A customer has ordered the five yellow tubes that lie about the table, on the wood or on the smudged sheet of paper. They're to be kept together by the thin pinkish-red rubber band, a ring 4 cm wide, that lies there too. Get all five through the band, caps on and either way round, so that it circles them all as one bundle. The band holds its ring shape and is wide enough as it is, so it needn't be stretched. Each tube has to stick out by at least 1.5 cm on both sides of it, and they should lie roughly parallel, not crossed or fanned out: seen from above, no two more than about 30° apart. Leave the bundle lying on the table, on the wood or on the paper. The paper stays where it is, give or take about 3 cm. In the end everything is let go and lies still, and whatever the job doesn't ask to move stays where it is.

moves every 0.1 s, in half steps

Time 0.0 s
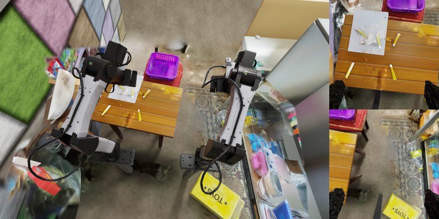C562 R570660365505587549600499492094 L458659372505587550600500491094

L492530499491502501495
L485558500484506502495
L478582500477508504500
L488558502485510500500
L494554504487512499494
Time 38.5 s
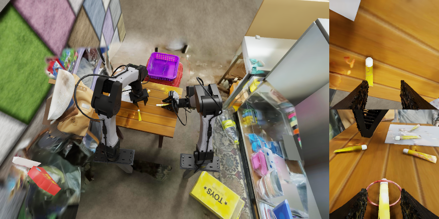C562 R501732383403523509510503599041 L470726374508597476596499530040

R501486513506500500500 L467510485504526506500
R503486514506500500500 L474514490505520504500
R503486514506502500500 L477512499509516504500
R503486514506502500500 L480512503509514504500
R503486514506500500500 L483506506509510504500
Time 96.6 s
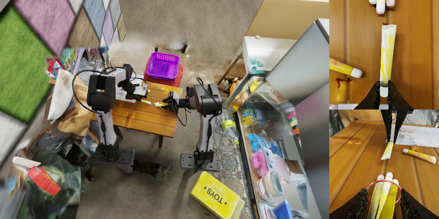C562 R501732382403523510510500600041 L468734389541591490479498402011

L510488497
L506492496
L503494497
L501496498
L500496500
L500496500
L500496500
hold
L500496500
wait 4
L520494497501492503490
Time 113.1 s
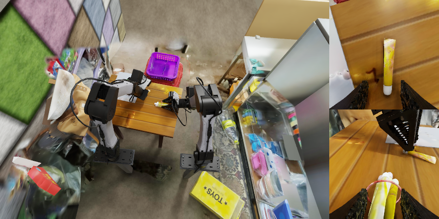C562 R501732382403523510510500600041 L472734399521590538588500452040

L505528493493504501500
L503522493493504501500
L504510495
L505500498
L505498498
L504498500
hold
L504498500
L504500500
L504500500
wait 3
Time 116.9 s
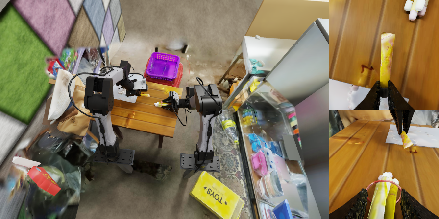C562 R501732382403523510510500600041 L467729395543590502499503400011

L513502462488538493490
L519504464488528493490
L520502467488522493490
L520502471487518495490
L521498474487516495490
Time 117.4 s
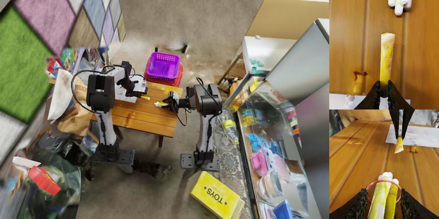C562 R501732382403523510510500600041 L468732393543590495484503401011

L521498474487512495490
L519496473487506495490
L518494473487504495490
L515492474487502495490
L512492475487502495490
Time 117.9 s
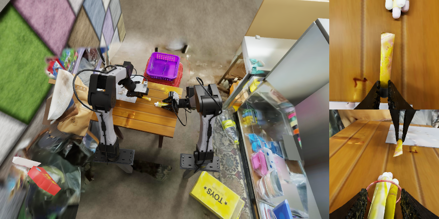C562 R501732382403523510510500600041 L469732393543590494481503402011

L512492475487502495490
L512492475487502495490
L512492475487502495490
L512492475487500495490
L512492475487500495490
L510492476489500496490
L507492477489500496490
L506494479488500497490
L506494479488500497490
L506494479488500497490
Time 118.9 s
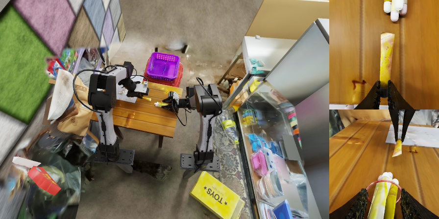C562 R501732382403523510510500600041 L470732393544590493480502402011

L506494479490500498490
L506494481491500496490
L506494481491500496490
L506494481490500498490
L506494481490500498490
L506494481490500498490
L506494481490500498490
L506494481490500498490
L507494483491500496490
L504494489493500497490
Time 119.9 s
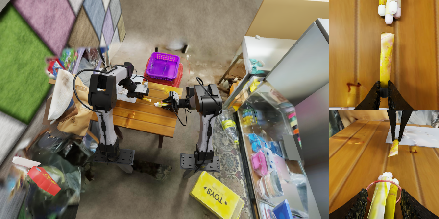C562 R501732382403522510510500600041 L470732391544589490480499402011

L502496494
hold
hold
hold
hold
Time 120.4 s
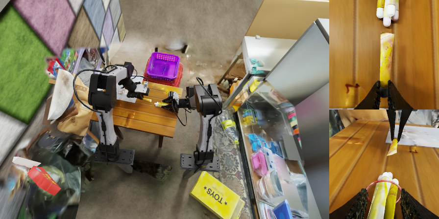C562 R501732382403522510510500600041 L470731390545589489480498402011

hold
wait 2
L503498499490498503490
L507496499478498506490
L510496496467498506490
L512496486459496510490
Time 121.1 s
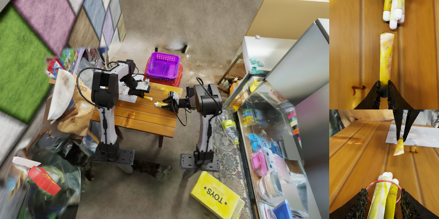C562 R501732382403522510510500600041 L472731393544588482479490403011

L512496470457494511490
L512494464455494510490
L522494461464494509490
L529496464474496507490
L529498464480496507490
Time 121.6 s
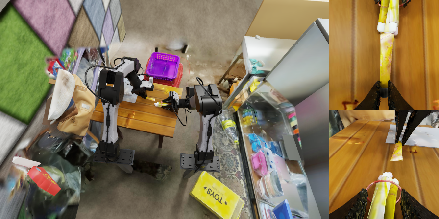C562 R501732382403522510510500600041 L477731390541585467481473406011

L528500474485496505490
L523504481490494504490
L519506486492494503490
L516506487493496501490
L518508488495496502490
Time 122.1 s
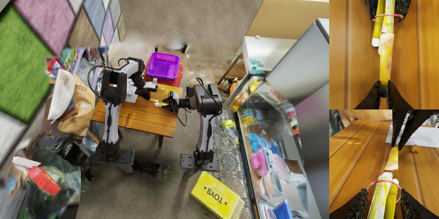C562 R501732382403522510510500600041 L481730388540584464481469407011

L515508489495496502490
L513510490
L511512494
L506512496
L503512497
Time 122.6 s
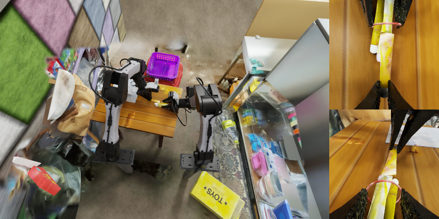C562 R501732382403522510510500600041 L483730387540584463482468407011

L503512497
L503512499
L501512496
L501510496
L501510496
L500510496
L500510496
L500508496
L500510496
L500508496
L500510496
L503514493
L504518489
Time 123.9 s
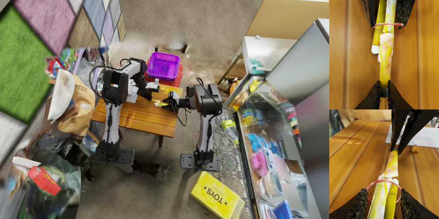C562 R501732382403522510510500600041 L484731387540584463483468407011

L504518489
L506516490
L507514494
L504512495
L502512494
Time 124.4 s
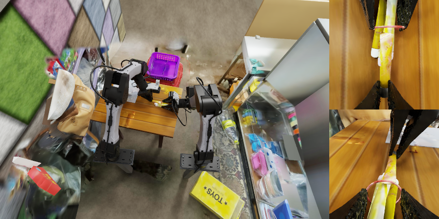C562 R501732382403522510510500600041 L485732387540584463482468407011

L500510494
L499510493
L499510493
L499510493
L499510493
L499510493
L499510493
L499510493
L500508494
L501504498
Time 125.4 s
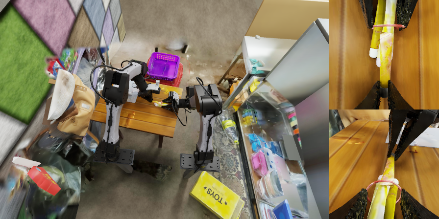C562 R501732382403522510510500600041 L485733386540584463483467407011

hold
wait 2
L513498499
L529496499
L539496499
L542496502
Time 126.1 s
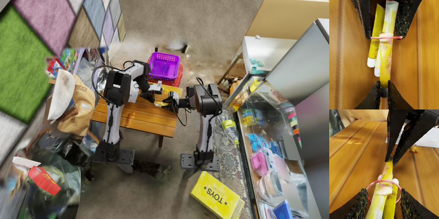C562 R501732382403522510510500600041 L489733385540583462483466408011

L536496508
L523498512
L518498509
L517498507
L521496506
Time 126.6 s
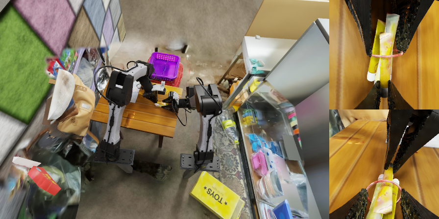C562 R501732382403523510510500600041 L492733384540583462484465408011

L524496505
L522498505
L519500506
L514500508
L511500509
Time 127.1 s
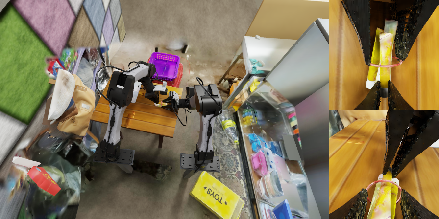C562 R501732383403523510510500600041 L494733384540583462484465408011

L510500508
L510500508
L510500508
L509500510
L509500510
L509500510
L507500509
L507500509
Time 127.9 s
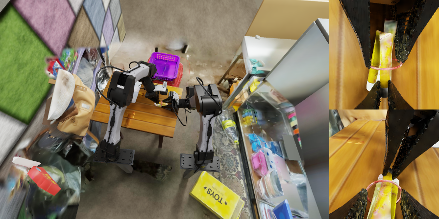C562 R501732383403523510510500600041 L495733384540583462484465408011

L504500510
L503500510
L503500510
L503500510
L503500510
L503500510
L501500507
L500498506
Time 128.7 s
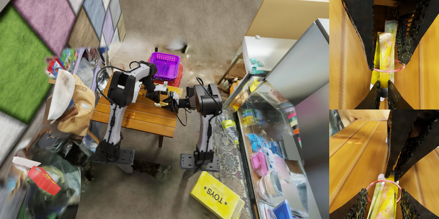C562 R501732383403523510510500600041 L496733384540584462483466407011

L499498504
hold
hold
hold
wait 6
L497492503
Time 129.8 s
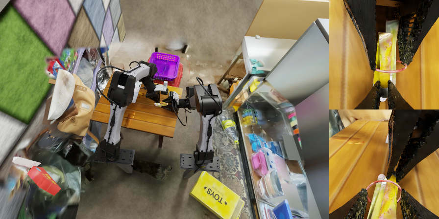C562 R501732382403522509510500600041 L496733385540584463483467407011

L497490503
L497490503500500500514
L494494498497500501506
L495494496
L494496493
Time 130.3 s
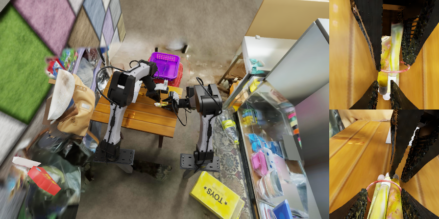C562 R501732382403522509510500600041 L497732386541584465483469406017

L493498491
L492498493
L493498491
L484478496
L474458500497500501500
L464446498508498501510
L455442493517498500510
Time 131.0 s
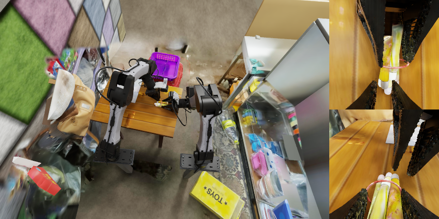C562 R501732382403522509510500600041 L495729387541584465484469406023

L449436488528496500518
L452428496541496499512
L455430505550496499518
L454438512554496500513
L464460515540496501507
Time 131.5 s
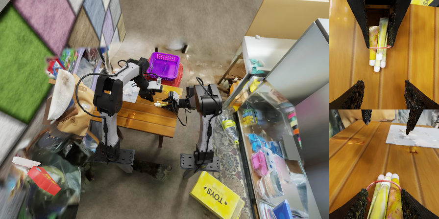C562 R501732382403522509510500600041 L488718384544588483487488402049

L475478518529498503500
L484490517518500503500
L485496509511500504500
L485496505509500504500
L486496503509500504500
L486496503509500504500
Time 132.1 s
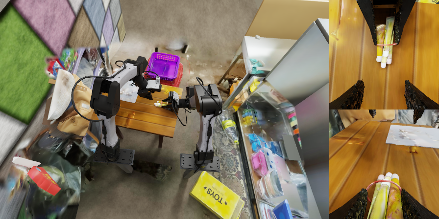C562 R501732382403522509510500600041 L487716386544589489487494401050

L484496502509500504500
L484496502509500504500
L485494500509500504500
L484494502509500504500
L484494502507500503500
L484492502507500503500
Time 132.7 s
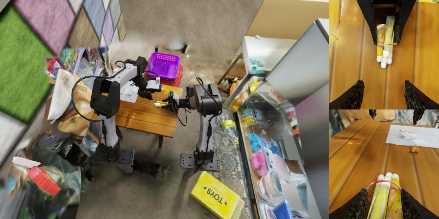C562 R501732382403522509510500600041 L487717386544589489487494401050

R500502500500502500518 L486492503509500504500
R499500502500502500518 L487492501509500504500
R501500503500502500512 L487492501507500503500
R502502501 L487492501507500503500
L487492501507500503500
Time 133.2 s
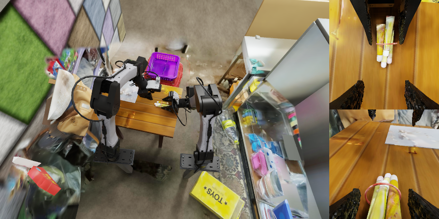C562 R501732383403522510510500600058 L487717386544589489487494401050

L487492501507500503500
R519486497 L487492501507500503500
R536470495499500497500 L487492501507500503500
R555444492497500486500 L490490503507500503500
R564416496499498476500 L494492504506500500500
R564398491500496463500 L497496503
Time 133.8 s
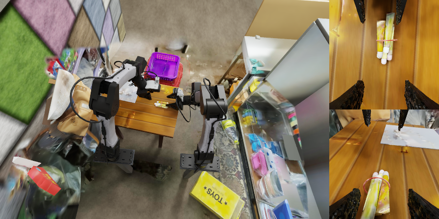C562 R509724386405528513512496599058 L486716386543590491488496401050

R564402474493494454500 L497496501
R545444458485494464500 L497496501
R528478453481494477500 L499494502
R512504455481496488500 L499494502
R506506468485496494500 L499494502
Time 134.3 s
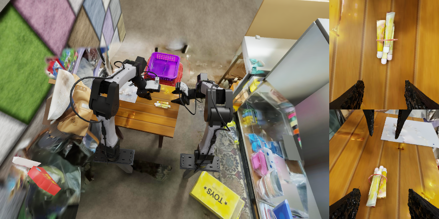C562 R515714384411544511511496599058 L486716386543590491488496401050

R505500478491498496500 L499494502
R505496483493498497500 L499494502
R504496484494498498500 L499496502
R503494486
R503494486
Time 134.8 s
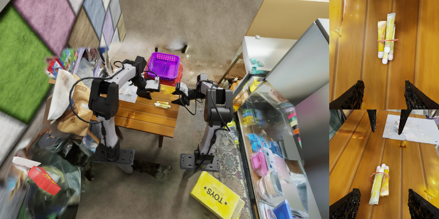C562 R515715383411545511510497599058 L486716386543590492488498401050

R503492486
R503492486
R503492488
R503492488
R503492488
R503492488
R503492488
R502492490
R502492494
R503492499
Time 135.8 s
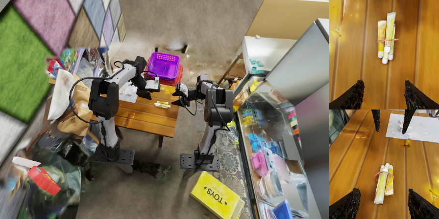C562 R516715381411546509509500600058 L485716386543590493488498401050

R502492501
R501490503
R501492503
R501492503
R501490503
R501490503
R501492503
R501490503
R501490503
R501490503
R501490503
R501492503
R501492503
R500492504
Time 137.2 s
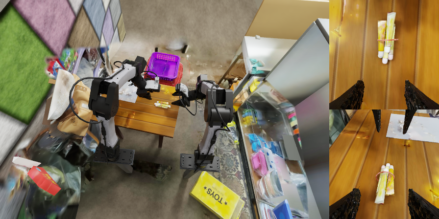C562 R516715381411546508509500600058 L485716386543590493488498401050

R500494504
R501494503
R500494504
R500494504
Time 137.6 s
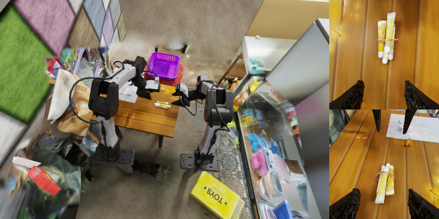C562 R516715381411546508509500600058 L485716386543590493488498401050

done
